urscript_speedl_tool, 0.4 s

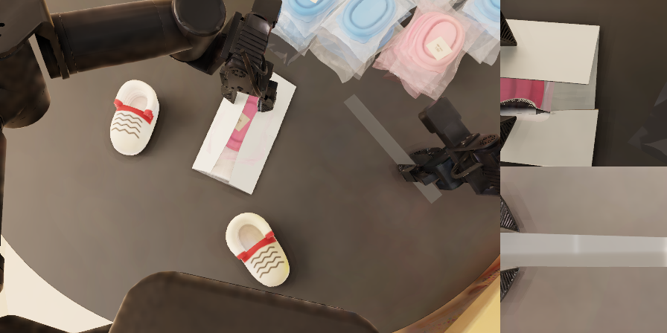R 344 809 164, -15 97 20, 79 0 62, 30. L -3 793 300, 0 100 0, 95 0 -30, 61. Camera 824, 0 98 19, 100 0 0

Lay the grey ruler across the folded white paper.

speedl(in_tool([0.024, -0.002, -0.108, 0.01, -0.01, -0.01]), a=5) # right
rq_move(197) # right
speedl(in_tool([0.000, 0.000, 0.000, 0.00, 0.00, 0.00]), a=5) # left
rq_move(102) # left
